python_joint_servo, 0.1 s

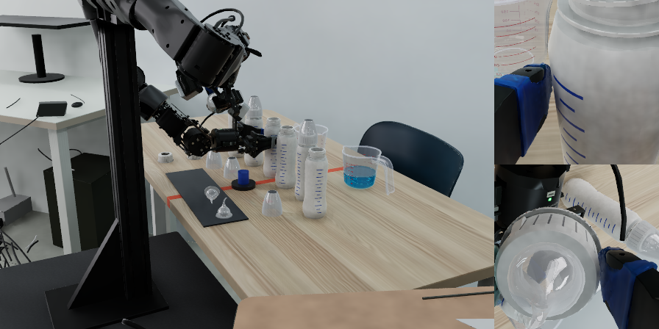R joints 30 63 -56 125 -67 29 38, 195 -36 228, 11 70 -71, -9 72 69, 38. L joints -14 2 41 38 -27 20 -41, 370 25 101, 99 -13 -5, -13 -99 0, 47. Camera -270 -1127 508, 42 84 -34, 90 -45 0
right.servo_j([0.526, 1.103, -0.973, 2.180, -1.167, 0.502, 0.659])
right.gripper.move(0.038)
left.servo_j([-0.238, 0.040, 0.716, 0.665, -0.478, 0.350, -0.723])
left.gripper.move(0.047)

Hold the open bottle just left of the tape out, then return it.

right.gripper.move(0.021)
left.servo_j([-0.241, 0.044, 0.716, 0.654, -0.480, 0.347, -0.730])
left.gripper.move(0.028)
